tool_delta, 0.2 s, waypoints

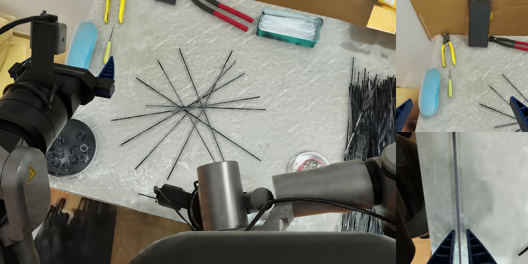R 30 845 46, -7 100 2, 26 0 97, 12. L -201 597 298, 15 54 83, 98 1 -18, 101. Camera 860, 1 96 26, 100 -1 0

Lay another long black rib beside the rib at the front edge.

R501502486499500499500
